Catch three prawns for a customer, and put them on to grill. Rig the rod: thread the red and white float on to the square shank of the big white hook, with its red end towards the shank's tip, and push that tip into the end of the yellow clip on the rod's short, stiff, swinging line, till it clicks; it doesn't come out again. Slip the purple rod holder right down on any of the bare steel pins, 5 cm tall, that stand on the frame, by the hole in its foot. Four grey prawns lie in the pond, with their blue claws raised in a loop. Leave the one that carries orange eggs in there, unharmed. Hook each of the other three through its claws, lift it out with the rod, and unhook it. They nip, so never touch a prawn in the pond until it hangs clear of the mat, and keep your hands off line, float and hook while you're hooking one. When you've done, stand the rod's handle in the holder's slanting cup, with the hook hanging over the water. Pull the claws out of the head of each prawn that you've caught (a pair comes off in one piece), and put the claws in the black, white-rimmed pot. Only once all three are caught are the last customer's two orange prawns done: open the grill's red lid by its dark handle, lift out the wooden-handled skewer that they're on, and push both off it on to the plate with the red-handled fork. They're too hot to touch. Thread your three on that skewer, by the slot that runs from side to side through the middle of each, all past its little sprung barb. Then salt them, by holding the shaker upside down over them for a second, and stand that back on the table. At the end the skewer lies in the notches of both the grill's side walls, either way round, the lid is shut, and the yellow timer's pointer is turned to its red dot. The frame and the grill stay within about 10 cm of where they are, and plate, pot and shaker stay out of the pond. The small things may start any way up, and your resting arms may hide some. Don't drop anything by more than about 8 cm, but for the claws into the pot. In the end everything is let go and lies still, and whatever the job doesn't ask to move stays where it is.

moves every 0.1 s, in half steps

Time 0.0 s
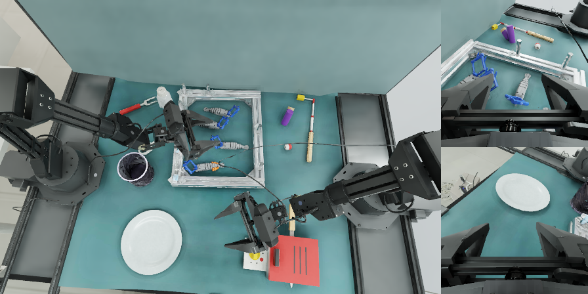C568 R501677257410535473465481592072 L498674328594526522525492403072

R517494525515500496470 L476496498493500510460
R532488551527502492470 L454492495485498524460
R529476554525504496483 L455480497487498520466
R529474564526506495500 L450480503486496521485
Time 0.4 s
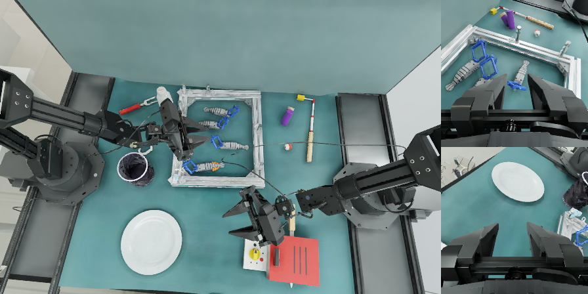C568 R506677263412543478463469587042 L491674326590539519526489404027

R533474570530504493500 L442486504485496527495
R530476563525504493500 L450488508487496523500
R533480566526504491500 L451490505485494524500
R537480568528504491500 L445494504485494527500
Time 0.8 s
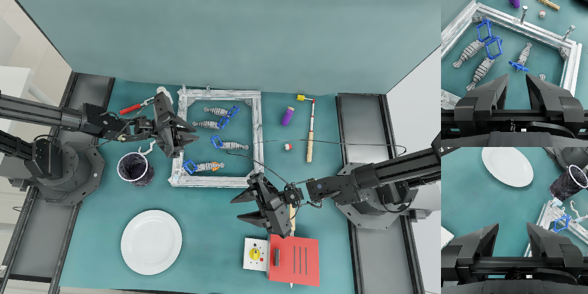C568 R512675273415551486460456581042 L481673325582555517530484406025

R530482563524504492500 L452494504487496523500
R533486566524506489500 L452496504487494523500
R537486572529504488500 L450500503487494525500
R536486563524504489500 L458496504490494523500
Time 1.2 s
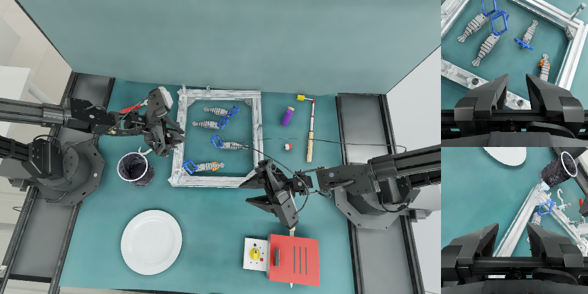C568 R518673284419558496457445572042 L472673324571569513535481408025

R535488566523506487500 L461496505490494523500
R539490571525504483500 L459496506489494526500
R535490566521506484500 L470490507490494520500
R538492569522506483500 L470492507489494521500
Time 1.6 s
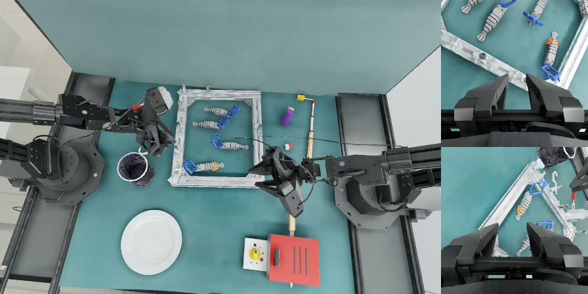C568 R525671295425566506452439563042 L463675323558581509541481411025

R539494571524502479500 L469494506488492524500
R533492566519504483500 L475492507489494521500
R531488567515506481500 L475494507490494523500
R533484573516506478500 L473496508488492524500
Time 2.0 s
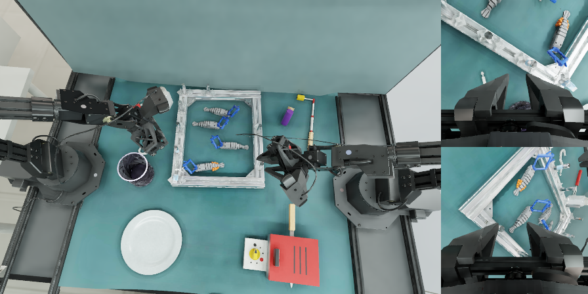C568 R533672306435575515442439554042 L456676322544590504546481413025

R527484565514506482500 L478496507491494522500
R531488567511506479500 L478500507490492523500
R532488571513504475500 L475504507488494527500
R527488565510504477500 L480502507491494524500
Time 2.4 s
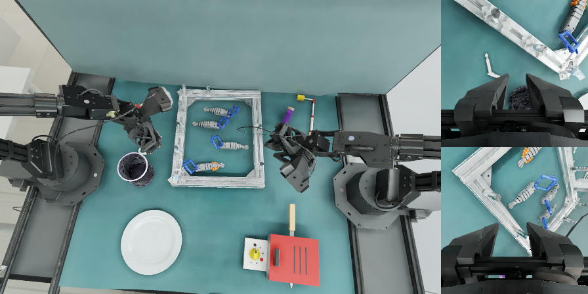C568 R540671317448582522433444549042 L450677321529596499552483416025

R531490567508504474500 L479504509489492526500
R535496572507504470500 L479504506489492529500
R527496562503504475500 L482504509490494523500
R531500564501504472500 L480504507489494526500
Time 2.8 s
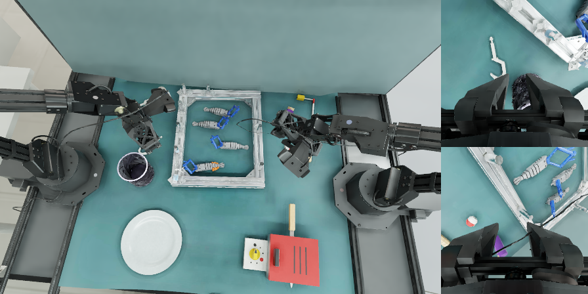C568 R547671327463589526424455547042 L446678321513599493556487419025

R535500569498502468500 L479506509487494530500
R530498563498502474500 L485504507491494524500
R533500563494502472500 L483504508489494526500
R535502566493500468500 L482508506487494530500
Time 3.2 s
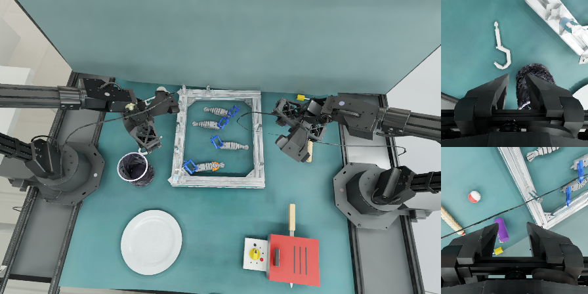C568 R553672337480595524416471546042 L441679320496599486560491421025

R531502557492502473500 L485506507491494524500
R528502557492502476500 L488514507492494519500
R527502552489500479500 L493520508494494515500
R529502554489502479500 L493522508494494515500
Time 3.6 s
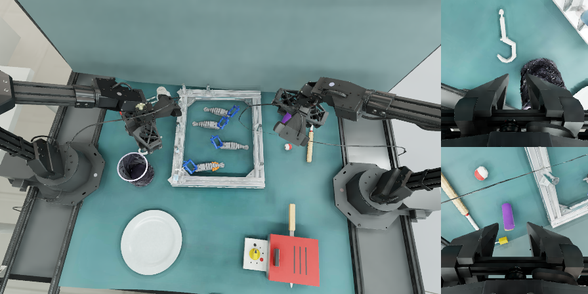C568 R559673345495598518412487546042 L438683320484597480562495422025

R522500541491502484500 L496514508496496511500
R514504532493502488500 L502506509
R511508527496500491500 L504500509
R509508526495502494500 L506496508
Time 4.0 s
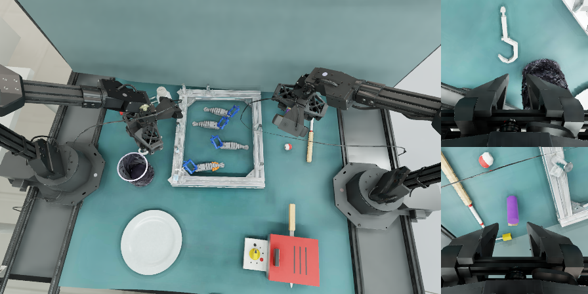C568 R561675349503599513411497546042 L437685320480596479563496422025

R508506524496502495500 L507494510
R510504523 L507496510
R509504521498502497500 L506496508
R509504521496502495500 L506496508
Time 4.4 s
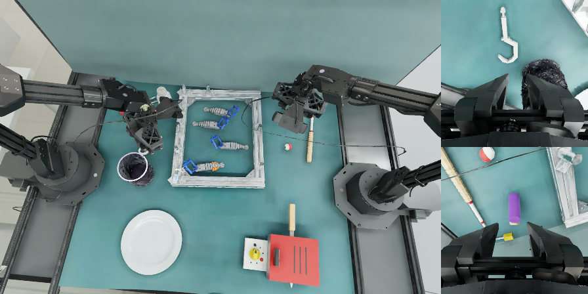C568 R563677352506599511411500546042 L437685320480596479563496422025

R507506520 L506496508
R507500515 L506496508
R503496510 L506494508
R500492510 L506494508
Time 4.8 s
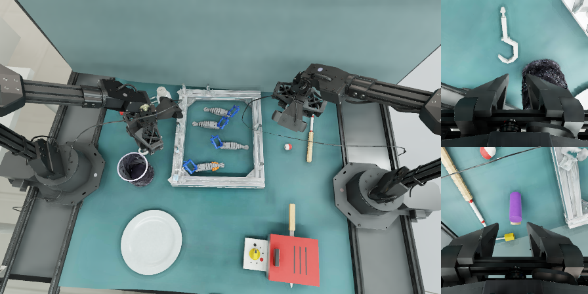C568 R564678352507599510411502546042 L437685320480596479563496422025

R500494510 L506496508
R500494510 L507494510
R500492510 L506494508
R500494510 L504494509
R500494510 L506496508
R500494510 L505496506
R500494510 L506496508
R502494509 L504496509
R502494509 L506496508
R502496506 L504496509
R500496507 L506496508
R499496506 L506496508
R499496506 L506494508
R501496504 L506496508
R502496506 L506496508
R501494504 L506496508
R499494506 L506496508
R499496506 L504496509
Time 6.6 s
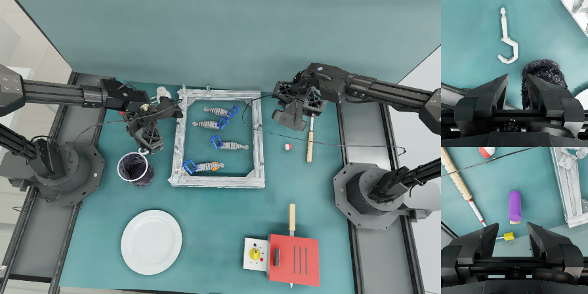C568 R564678353507599510411502546042 L438684320480596479563496423025

R501494504 L505496506
R502494506 L502498506
R502494506 L502498503
R499494506 L502498503
R499496506
R501494504 L502498503
R500494507
R500496507 L502498503
R500494507
R499494506
R500494507
R500494507
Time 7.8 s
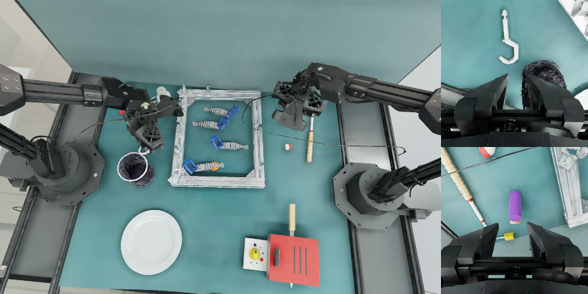C568 R564678353507599510411502546042 L438684321481596479564496423025

R499496506
R499494506
R501496504
R500518513503498500500 L501524502
R501536517 L501544504
R501544517504498502500 L501552504502498499500
R504542512 L493546500
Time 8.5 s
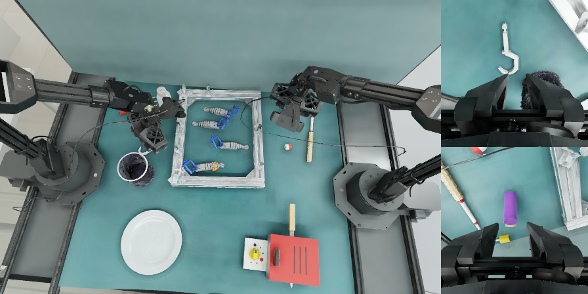C568 R562683356506599512411500545042 L440690322482596479565496424025

R506536508 L490538497
R508530504 L488530497
R510526503 L486526495
R510524503 L488522494
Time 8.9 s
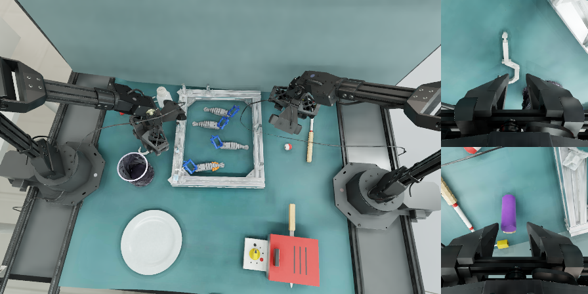C568 R562688357506599513410499544042 L440694323482596480565496424025

R511520501 L489520496
R510514500 L488514494
R507508500 L488516494
R507504500 L488518494
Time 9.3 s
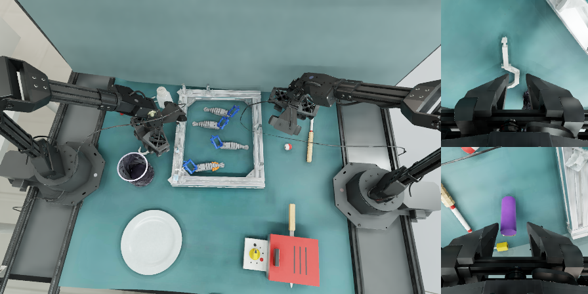C568 R563689357505599513410499544042 L440697323482596480565496424025

R507504500 L488516494
R509504498499502498466 L485512494
R507502500499502498466 L487506493
R509502498499502498480 L488504494
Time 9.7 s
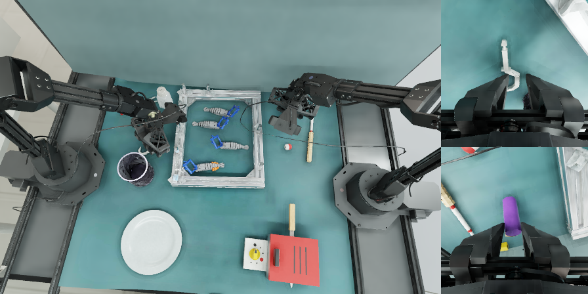C568 R563689357506599513410499544024 L440698323482596480565496424025

R506502498499502498486 L488504494
R508502497499502498486 L487504493
R509504498499502498486 L488504491
R506502498 L488504494
R508502497 L488504494
R506502498 L487504493
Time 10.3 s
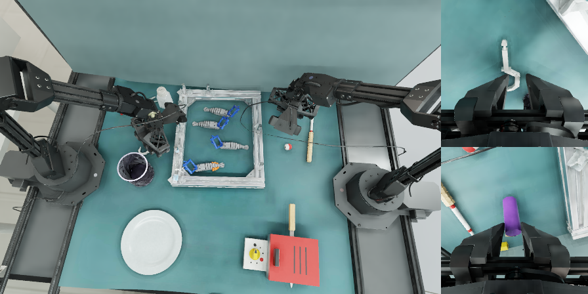C568 R563689357506599513410499544024 L440698323482596480565496424025

R506502498 L487504493
R506502498 L487504493
R506502498 L488504494
R506504498 L488504494
R506502498 L488504494
R506502498 L487504493
R508504497 L488504494
R508504497 L494502495
R506502498 L492502496
R508504497 L494502495
R507502500 L494502495
R508502497 L494502495
R508502497 L494502495
R508504497 L495502496
R508504497 L492502496
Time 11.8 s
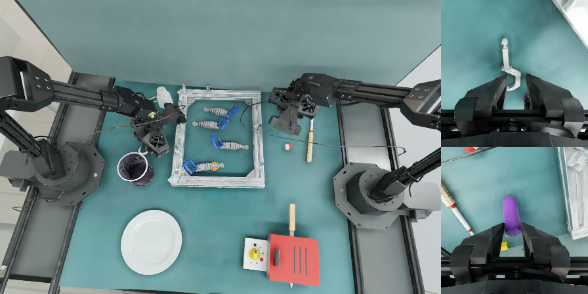C568 R563689357506599513410499544024 L439698322481596480565496424025

R508502497 L495502496
R506504498 L498502497
R508502497 L498502497
R508504497
R508504497 L496500498
R508504497 L496502498
R506502498
R506502498
R506504498
R506504498
R508504497
R508504497
R506502498 L499498498500500500475
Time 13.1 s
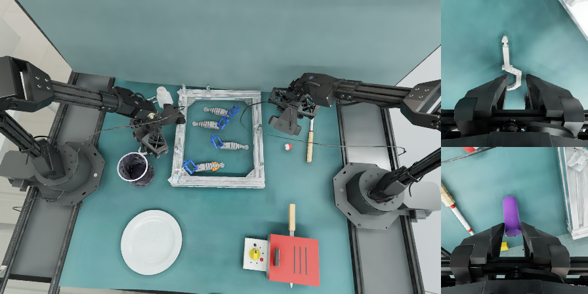C568 R563689357506599513410499544024 L438698322481596479565496424018

R506504498 L499500498500500500475
R506502498 L500500500500500500488
R506502498 L500500500500500500495
R506502498 L500500500500500500495
R506502498 L503498500500500500495
R508504497
R506502498
R508502497
R506504498
R508504497
R506502498
R508504497
R505504496
R505502496
R508504497
R506502498
R506502498
R506502498
R506504498
R506502498
R506468498 L500466500
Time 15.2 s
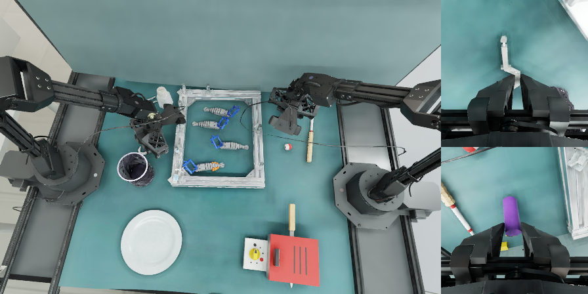C568 R563689357506599513410500544024 L438698322480596479565496424006

R505436496 L500434500
R492416486504490502490 L518410497506510495495
R479412476508478504490 L535404496514518492495
R467432460512466506490 L553418490520528490495
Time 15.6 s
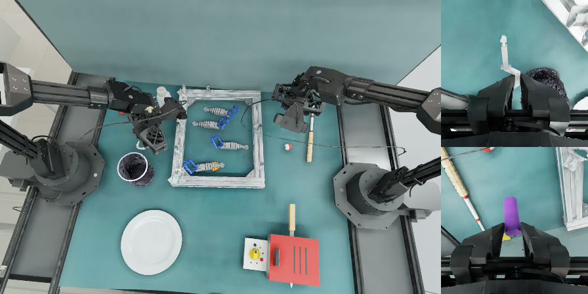C568 R563679354506599514407500538024 L441685321481597484559499419006

R460450448514458505490 L561430488523532487495
R474470459510472503490 L542456493517522489495
R477478460508472501490 L544460492517524489495
R476476453508466501490 L554456494521528489495
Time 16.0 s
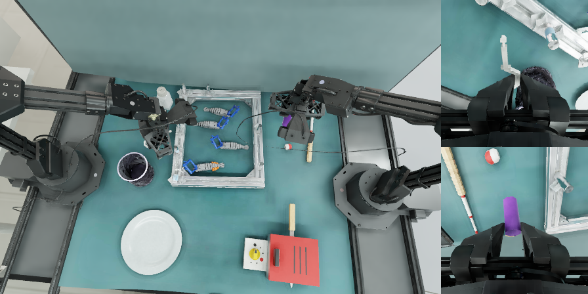C568 R558674347502598520402498519024 L449678320483599497545505411006

R466470443512458503490 L564454489526534488495
R464470437512454503490 L570454487526536485495
R465470438512454503490 L569460488525536486495
R467470440511456501490 L568466491526536488495
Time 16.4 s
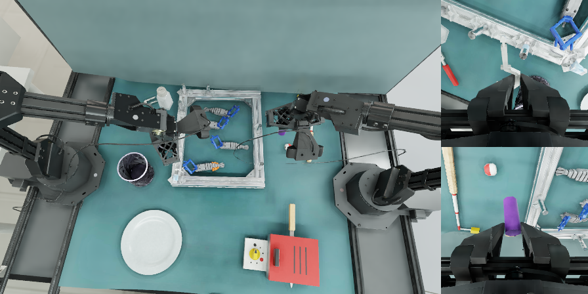C568 R551669337494596526400496492024 L460672318492599514526516405006

R467472440511456501490 L570470489526536488495
R467474440511456501490 L570474487526536488495
R465472438512456503490 L571476488526538488495
R468472439514456502490 L573478490526538488495
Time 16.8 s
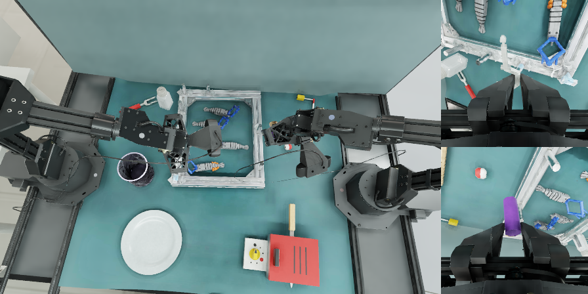C568 R545665327486594530406496466024 L471669316502596529506529404006

R467472437512456503490 L574480488526538488495
R467472437511454501490 L573482487527538487495
R465474438511456501490 L575482486526538485495
R467472440513456500490 L575484486526538485495
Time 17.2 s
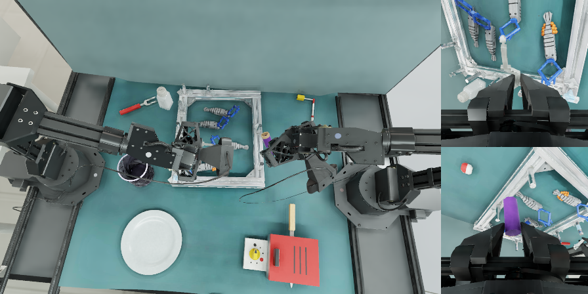C568 R539661316478592531418499442024 L482668314516590541487543411006

R471492449511464501490 L575488486525538486495
R476508463508474504490 L575490486525538486495
R485510481504484502490 L575492483525538486495
R494508492503492500490 L575496483526538485495
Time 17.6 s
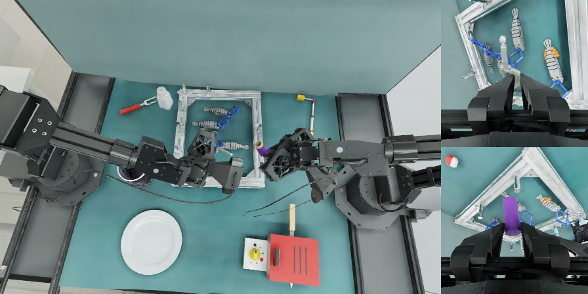C568 R535661311471591531427500431024 L494669312531582548471556423006

R499504498 L569498482523536485495
R498504497 L563498484520534487495
R500504497 L553498487516526488495
R499502496 L535494493511516491495
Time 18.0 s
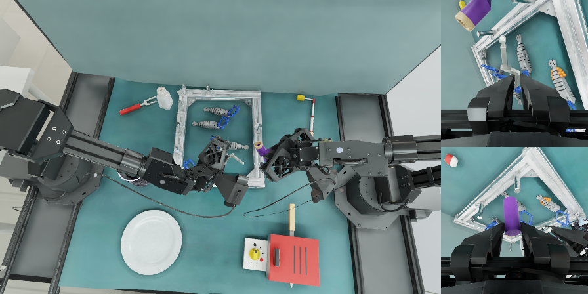C568 R535661311471591531428500431024 L503672311543575550461566436006

R499502496 L530492493508512491495
R499502496 L528492491508512491495
L528494491507512492495
L526494491507512492495
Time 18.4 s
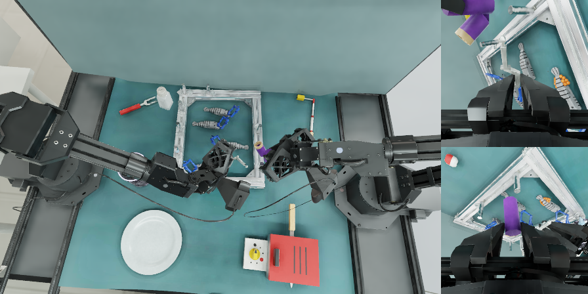C568 R535661311471591531428500431024 L506673311548572551458569441006

L526490491506510491495
L524490489504510492495
L523490490504510492495
L520490493504508492495
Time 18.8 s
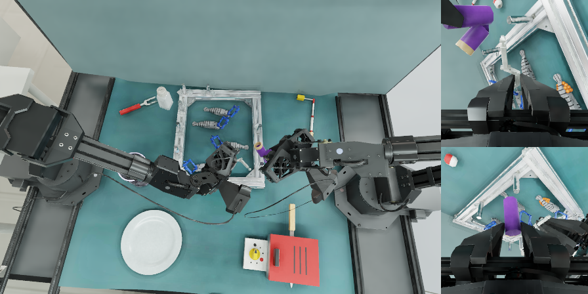C568 R535661310471591531428501430024 L509675310552570550456572446006

L515486493502506493495
L509486496501502494495
L508486494
L506486495
L508482497
L508484497
L508484497
L508482497
L508484497
L506484495
L508484497
L506484495
L506484495
L508484497
L508484497
L508484497
L506484498
L506484498
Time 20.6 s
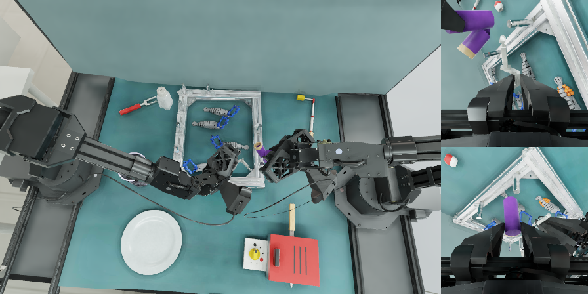C568 R535662310471591531428501430023 L510675310553569550456572447006

L505486496
L505488496
L505486496
L505486496
L506484498
L505486496
L503488498
L503488498
L505486496
L503488498
L503488498
L504486499
L503488498
R497506500499500506490 L503488498
R496514498499500508490 L503488498
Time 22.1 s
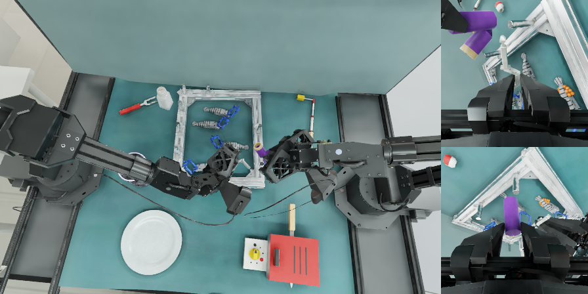C568 R535663310470590530428500430023 L510675310553569550456573447006

R495516496499500511490 L503488498
R496514498499498511490 L503488498
R496514498499498511490 L504488499
R496510498498500514490 L503488498
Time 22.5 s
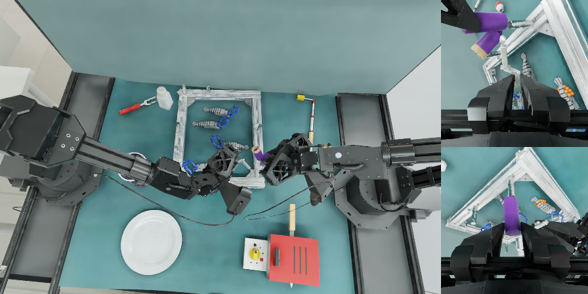C568 R534666309464589529429495429023 L510675310553568550456573447006

R497508500499500511490 L503488498
R500504503 L504488499
R501500504 L503488498
R501496504 L502488499
